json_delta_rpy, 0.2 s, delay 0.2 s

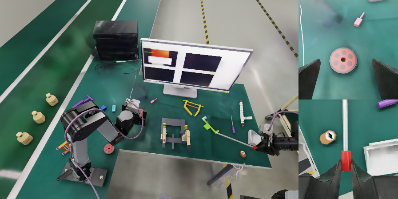R 263 -399 60, 20 65 -73, 95 -30 -1, 16. L 369 232 58, 95 -21 -24, -21 -98 1, 87. Camera -141 80 869, 60 11 -79, 18 -98 0

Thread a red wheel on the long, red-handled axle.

{"right": {"grip": 0.00}, "left": {"position": {"x": -0.2, "y": -0.1, "z": 0.7}, "rotation": {"roll": 0.2, "pitch": -0.2, "yaw": 0.0}, "grip": 1.00}}
